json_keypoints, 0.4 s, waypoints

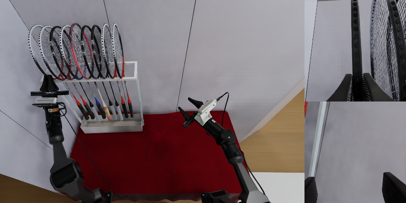R 347 -147 507, 77 64 4, 60 -74 29, 59. L 417 478 629, 69 1 72, 2 -100 0, 9. Camera -120 1 1124, 62 1 -78, 0 -100 -2
{"right": {"points": [254.8, -224.1, 502.3, 323.1, -118.1, 495.7, 370.8, -176.8, 518.9]}, "left": {"points": [333.7, 476.4, 542.3, 417.3, 463.6, 628.6, 416.7, 492.7, 628.6]}}

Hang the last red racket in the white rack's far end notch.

{"right": {"points": [254.8, -224.2, 502.3, 322.8, -117.7, 495.6, 371.0, -177.1, 519.1]}, "left": {"points": [332.0, 475.4, 544.2, 415.3, 467.3, 630.8, 414.7, 487.3, 630.9]}}
